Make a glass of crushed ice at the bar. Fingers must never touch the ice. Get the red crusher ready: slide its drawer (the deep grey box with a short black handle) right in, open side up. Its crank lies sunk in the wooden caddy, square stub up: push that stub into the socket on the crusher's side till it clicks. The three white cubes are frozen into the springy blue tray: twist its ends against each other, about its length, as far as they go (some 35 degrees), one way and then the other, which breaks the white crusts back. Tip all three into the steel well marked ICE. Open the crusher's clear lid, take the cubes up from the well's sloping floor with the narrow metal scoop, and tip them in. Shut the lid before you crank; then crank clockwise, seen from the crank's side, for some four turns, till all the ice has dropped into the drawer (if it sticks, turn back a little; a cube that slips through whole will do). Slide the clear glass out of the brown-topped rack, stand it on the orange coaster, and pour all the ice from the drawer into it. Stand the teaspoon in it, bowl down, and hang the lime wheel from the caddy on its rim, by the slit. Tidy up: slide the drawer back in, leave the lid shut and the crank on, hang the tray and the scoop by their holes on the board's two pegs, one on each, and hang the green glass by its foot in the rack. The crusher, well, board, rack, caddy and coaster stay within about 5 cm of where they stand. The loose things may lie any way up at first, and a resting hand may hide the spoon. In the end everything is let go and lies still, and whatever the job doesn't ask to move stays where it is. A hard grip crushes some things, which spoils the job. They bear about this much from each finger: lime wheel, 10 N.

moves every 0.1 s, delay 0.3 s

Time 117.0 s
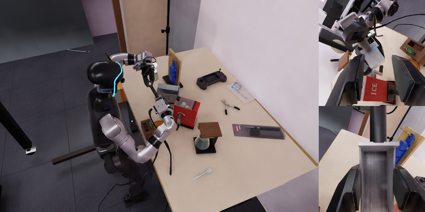C550 R501692419469503595592475530036e480707350 L489676431514523404424565504036e440670473

R493501503501497513490 L509505493471489533500
R496501501500498504490 L508504491471488533500
R496501501 L507503491471488533500
R496501501 L505500494481492521500
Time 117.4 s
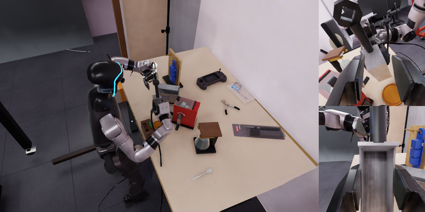C550 R498693421467487594594507534036e477710352 L493680429524496403406526476036e438674474

R496501501 L502497496490497509500
R497501501 L501497498497499502500
R498500501 L500498499
L499498499
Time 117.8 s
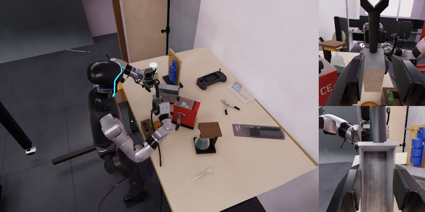C550 R497693421467487593594508534036e477710352 L495681427537482409407492464036e436676474

L499498499
hold
hold
hold
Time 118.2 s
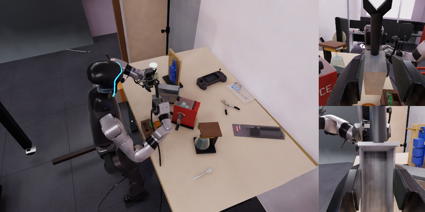C550 R497693421466486593593509535036e477710352 L495681427537481409407491464036e436676474

hold
L505499492
L509499486
L507499486
L505500486
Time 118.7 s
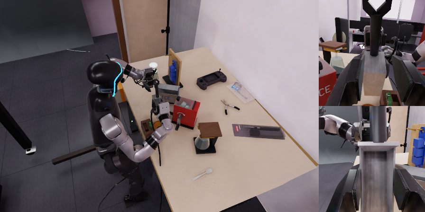C550 R497693421466486593593509535036e477710352 L496680426538480410408490463036e437676474

L504499487
L503498486
L503499488
L502499489
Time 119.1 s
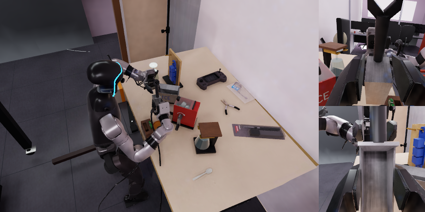C550 R497693421466486593593509535036e477710352 L498680422539480410408490463036e439677473

L501499492
L501499492
L501499491
L501499490
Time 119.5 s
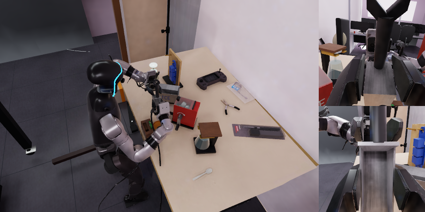C550 R497693421466486593593509535036e477710352 L499679419539480410408490463036e440677473

L500499493
L499500495
L499500497501502499464
L499500497501502499464
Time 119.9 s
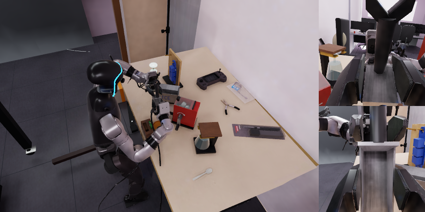C550 R497693421466486593593509535036e477710352 L500679417539480410408490463036e441677473

L499500497501502499479
L500500498501501499486
L500500498501501499486
L500500498501501499486
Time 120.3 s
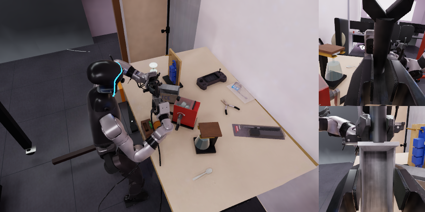C550 R497693421467486593593509535036e477710352 L500679417538480410407490464015e442677473

hold
hold
hold
hold
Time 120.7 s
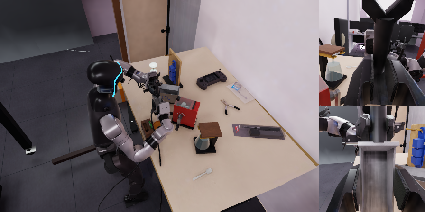C550 R497693421467486593593508535036e477710352 L500679417537480409407491464015e442677472

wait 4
R499501500500500500525
R499501500500500500525
R499501500500500500521
R500501500499500500505
hold
hold
hold
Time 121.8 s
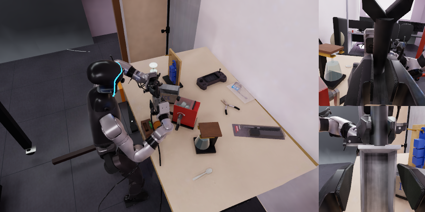C550 R497693421466486593593508535060e477711352 L500679416537481409407491465015e442678472

R506503484
R512505469
R521515460497507499494
R527523461494512498494
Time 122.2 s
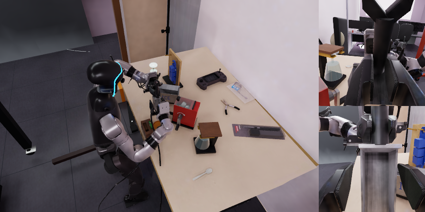C550 R497694420465487593593508536060e476710350 L500679416537481409407491464015e442677472

R531536464490520495480 L493512507492487500490
R535544466487527493483 L486525514485475499490
R539549470484534494491 L481518526479471493490
R542549472483538496500 L484501535478472485490
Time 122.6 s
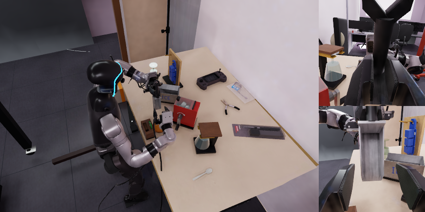C550 R505703405480496598598509520044e471710343 L499683419546477414411487455015e438681472

R542550474484537498500 L492487548479475483490
R540550474485534498500 L497481555481477485490
R528534482490521499500 L505479560487477492490
R513518489494510500500 L510482560492477498490
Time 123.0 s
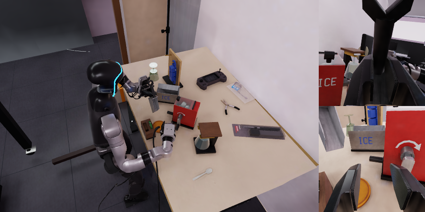C550 R518720396522514596597506477039e465711340 L494685432566452443429483432015e431688473

R504506494497503500500 L514485560498476505490
R501503497 L517489560501475510490
R501503497 L518495560504473516490e484476505
R501502497 L519500559505472518490e486477503
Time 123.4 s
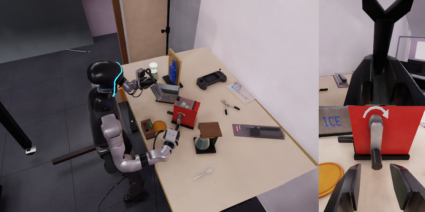C550 R523726393534520592593504464039e462713341 L498678453578446467451480415015e426685473

R500502497 L517507559506470521490
R500502498 L516510557507470522490
L512521558505470524490
L509529558504470526490
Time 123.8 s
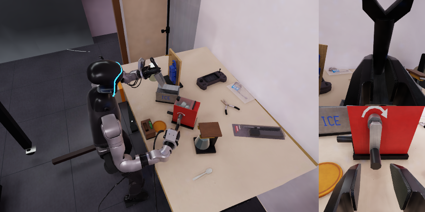C550 R523727392535520591593503464039e462713341 L503677472593463492483478404015e423678474

L504538557502470527490
L501541556501471528490
L498545554501471529490
L497548552500472530490
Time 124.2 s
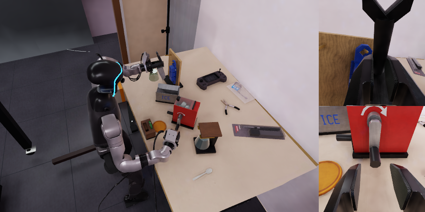C550 R523727392535521591593503463039e462713340 L507684491596490525523483404015e424674475

L495535535500481521490e510510500
L493519519501490511490e503507500
L495505508502497504490
L499496504
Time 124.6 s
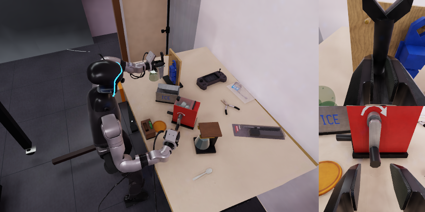C550 R523727392535521591593503463039e462713340 L508698506583519552554494416015e427674475

L499498503
L499498502
L499499502
L499499502
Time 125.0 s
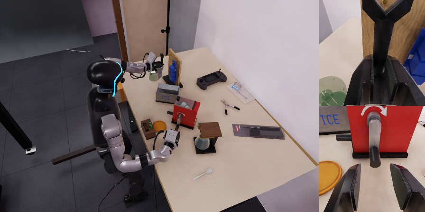C550 R523727392535521591593503463039e462713340 L507699508581521554556497417015e428676475

L499499502
hold
hold
hold
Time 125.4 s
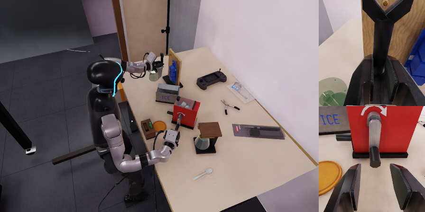C550 R523727392535521591593503463039e462713340 L507699508581520555556498417015e428675475

L501501501
L501502501
L502502501500500501490
L504504499499500502490
L506505499
L507505501
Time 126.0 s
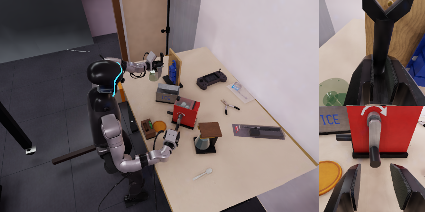C550 R523727392535521591593503463039e462713340 L506699509581520556557498418015e428676475

L505504501
L506504501
L507505500
L507505500
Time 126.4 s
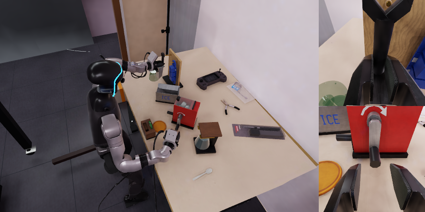C550 R523727392535521591593503463039e462713340 L508700510580521556558498418015e430677475

L506505501
L508504501
L507504501
L507503502
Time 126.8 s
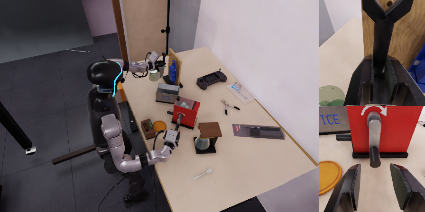C550 R523727392535521591593503463039e462713340 L510700511580522556557498418015e432678474

L507504502
L507503501
L506503501
L507503501
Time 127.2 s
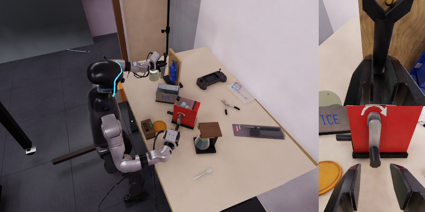C550 R523727392535521591593503463039e462713340 L513701512580522556557498418015e434679474

L507503501
L507503502
L508503502
L507503501
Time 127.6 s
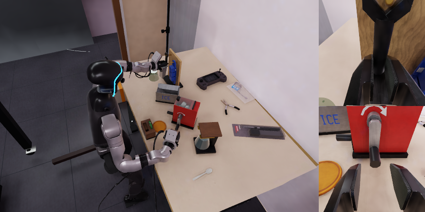C550 R523727392535521591593503463039e462713340 L515701513580522556557498418015e436680474

L504502500
L502502499
L502501497
L503501497
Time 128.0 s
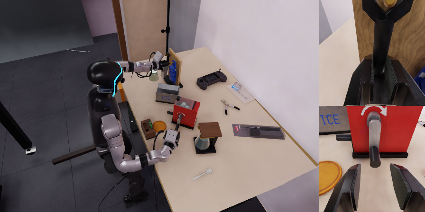C550 R523727392535521591593503463039e462713340 L516702514580522556557498418015e439680473

L503501497
L502501498
L501501499
hold
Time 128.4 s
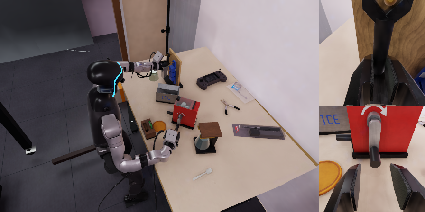C550 R523727392535521591593503463039e462713340 L517702513580522555557498418015e439681473

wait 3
L500502499
L500503500
L500503500500500500520
L499502500500500500520
L499502500500500500515
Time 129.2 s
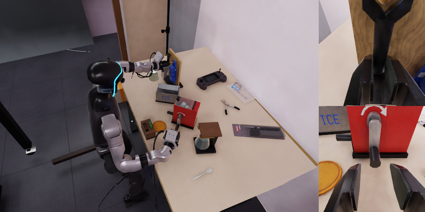C550 R523727392535521591593503463039e462713340 L517703513581522555557498418015e439681473

L499503500
L498502501
L499502500
hold
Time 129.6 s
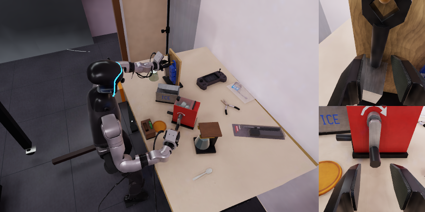C550 R523727392535521591593503463039e462713340 L517703513581521555557498418033e439681473

L487497493
L475493484
L479493481
L492494469498506498507
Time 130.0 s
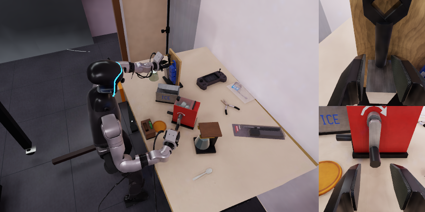C550 R523727392535521591593503463039e462713340 L515703513580522555557499418033e437680473

L497497463498509498507
L497498466499509498500
L501500464499511498511
L504501462500513499511
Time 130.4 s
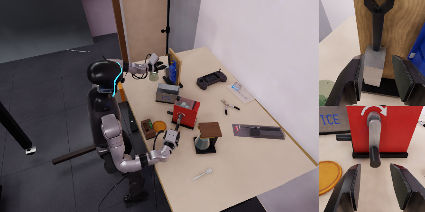C550 R523727392535521591593503463039e462713340 L509702505582523552553500415040e430677475

L505503458500515499506
L504503470500511500500
L504503470500510499510
L504504465500512500510
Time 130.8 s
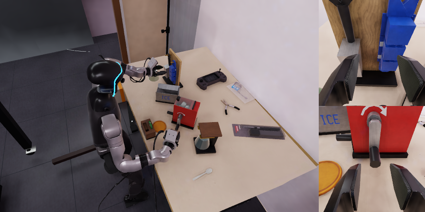C550 R523727392535521591593503463039e462713340 L510703491590522538539498408050e427676475

L505505457500515499506
L504504469500511500500e500509499
L504505467500511500511
L505503464500513499510
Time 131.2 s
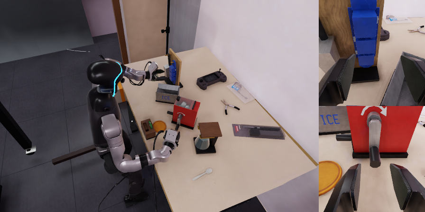C550 R523727392535521591593503463039e462713340 L511704481594521527528498404060e427677475

L507500457500516498506
L504501469500511499500
L503504468500511500511
L504505463500513500510
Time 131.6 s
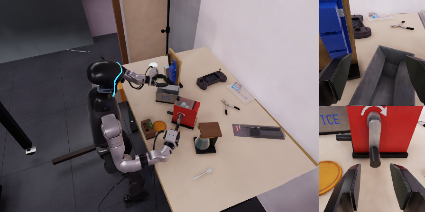C550 R523727392535521591593503463039e462713340 L513705469597521513513497401071e428680474

L505506455500516500506
L503504468500511500500
L502505468500511500500
L503505463500513500500
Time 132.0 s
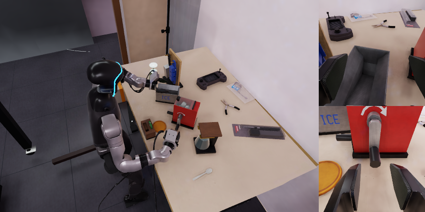C550 R523727392535521591593503463039e462713340 L515707456598520497497497400081e431683474

L504505457500515500500
L502504468501511500500
L501505474501509501500
L501504476500509501500
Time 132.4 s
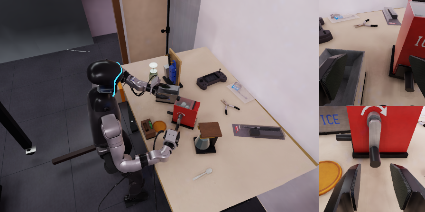C550 R523727392535521591593503463039e462713340 L517708445597519484485497401081e434686473

L502503476500508500500
L501503481500507500500
L501503484500506500500
L501502486500505500500
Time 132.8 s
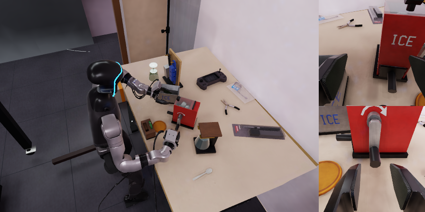C550 R523727392535521591593503463039e462713340 L517709437595520475475497403081e437688472

L501501487500504500500
L500501488500504500500
L500501488500504500500
L500501488500504500500
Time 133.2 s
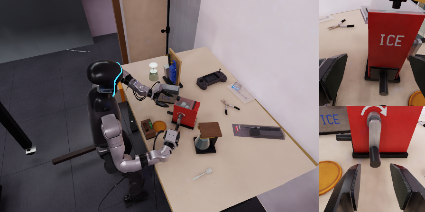C550 R523727392535521591593503463039e462713340 L518710433593520470470497405081e439689471

L500500491500503500500e501506497
L500500494e500506498
L500498496
L500497496
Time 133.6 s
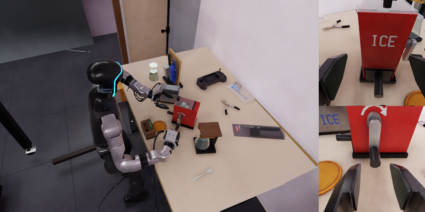C550 R523727392535521591593503463039e462713340 L518711430592520467467498406081e440690470

L500498496
L500498496
L499499497
L499499498
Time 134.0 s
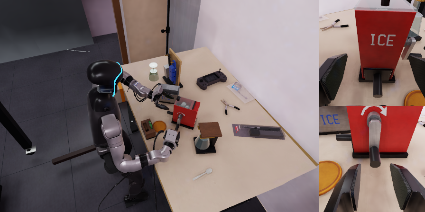C550 R523727392535521591593503463039e462713340 L518711430592520467466498406081e440691470

hold
hold
hold
R505503511 L506500496
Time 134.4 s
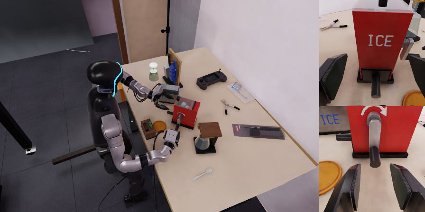C550 R523727393535521591593503463039e463713342 L518711429592520466466497406081e441691469

R508506521 L511501494
R510508524 L513502496501500501500
R506509517 L514505498
R504506511 L515505496
R503504508 L514506497
R503502507501500499500 L511506499
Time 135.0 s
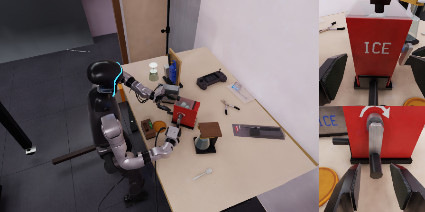C550 R526729399535521591593503463039e465714345 L523710426592519465465497406081e444692467

R502501506 L509506499
R502500504 L507504499
R501500503 L507503499
R501500503 L507503499
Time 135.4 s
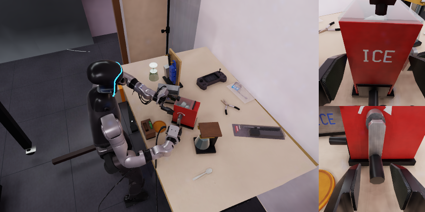C550 R526730401536521591593503463039e466714346 L526712425592520465465497406081e447693465

R500499503 L508503498
R500499503 L506503499
R500499502500500500462 L504502500
R500499501500500500462 L502502501
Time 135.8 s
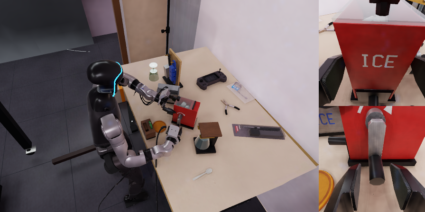C550 R527730401536521591593503463039e467714347 L529712424592520465465497406081e449694464

R500499501500500500476
R500499501500500500484
R500499501500500500484
R500499500500500500484
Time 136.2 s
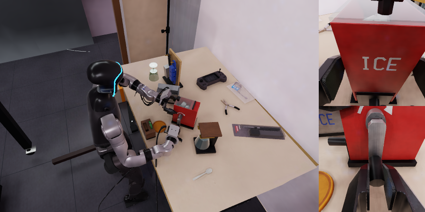C550 R527730402536521591593503463017e467714347 L529713424592520466465497406081e450694463

hold
hold
L500500500500500500460
L500500500500500500460
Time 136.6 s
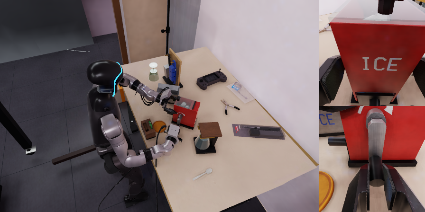C550 R527730402536521591593503463017e467714347 L529713424592520466465497406081e450694463

L499500499500501500460
L500499500500501500460
L499500500500501500460
L500499500
